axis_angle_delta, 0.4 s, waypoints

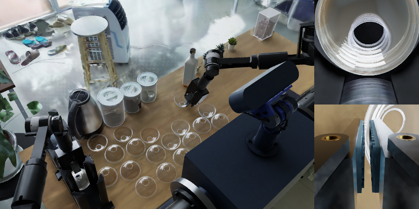R 540 -339 41, 36 -4 -93, 93 -9 36, 4. L 505 320 72, 1 3 -100, 6 100 3, 80. Camera -120 393 1114, 53 -42 -74, -62 -79 0

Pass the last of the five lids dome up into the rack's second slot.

right position: -0.1 0.0 0.4; rotation: 0.00 0.88 -0.48 0.3; gripper: 0.2
left position: 0.0 0.0 0.4; gripper: 8.4
